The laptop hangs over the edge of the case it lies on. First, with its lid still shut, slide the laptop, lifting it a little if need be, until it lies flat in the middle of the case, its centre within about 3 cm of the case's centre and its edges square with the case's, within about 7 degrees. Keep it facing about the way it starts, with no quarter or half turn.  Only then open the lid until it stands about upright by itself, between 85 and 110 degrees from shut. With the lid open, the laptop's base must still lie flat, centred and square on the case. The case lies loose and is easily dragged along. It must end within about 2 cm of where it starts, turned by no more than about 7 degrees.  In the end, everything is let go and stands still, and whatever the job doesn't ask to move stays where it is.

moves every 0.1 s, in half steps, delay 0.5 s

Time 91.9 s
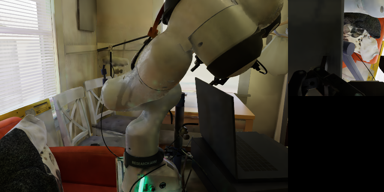C513 R546539458429570495430429496088e529495365

hold
hold
hold
R517484500
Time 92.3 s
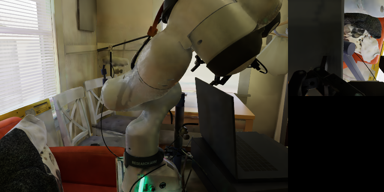C513 R546539458429570495430429497088e529494366

R536466501
R564428504
R584398504
R565414502
R540438502
R513468499
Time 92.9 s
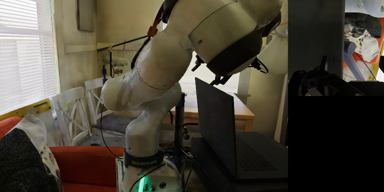C513 R547538458429571495430429496088e530493366

R501484496496496505500
R495490494496498505500
R493490493
R494492495
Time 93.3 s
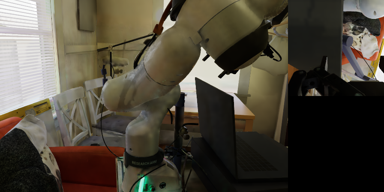C513 R558528459430572496428430495088e534492371

R497494498
hold
hold
hold
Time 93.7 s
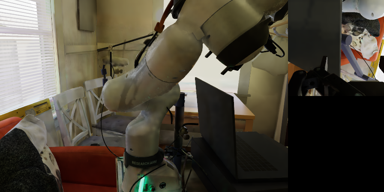C513 R559526459430572495429430495088e536490374

hold
hold
hold
hold
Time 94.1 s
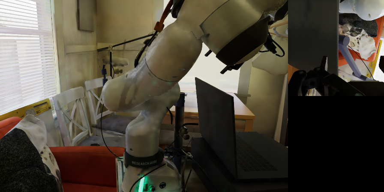C513 R559525459429570494430429496088e535489374

hold
hold
hold
hold
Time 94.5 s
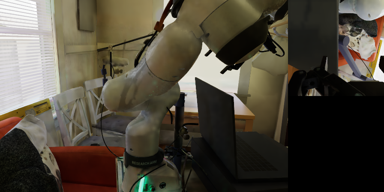C513 R559525459429570494430429496088e535489374

hold
hold
hold
hold
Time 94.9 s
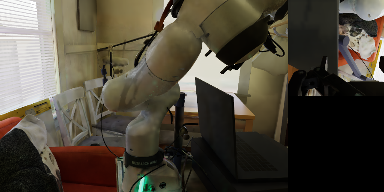C513 R559525459429570494430429496088e535489374

done
